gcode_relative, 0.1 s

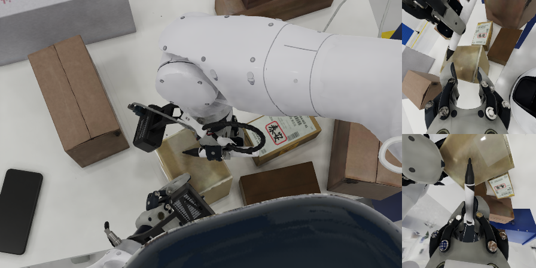R 378 -72 239, -28 -14 -95, 88 -43 -20, 16. L 336 -2 203, 58 -68 -46, -82 -43 -39, 42. Camera 189 22 1045, 27 -8 -96, -27 -96 0

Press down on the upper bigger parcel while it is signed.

T1 G91 G1 X5.3 Y-5.8 Z-3.0 A2.6 B-0.1 C-3.2 S0.0
T2 G91 G1 X1.0 Y6.8 Z1.3 A-1.1 B2.4 C-0.8 S56.4
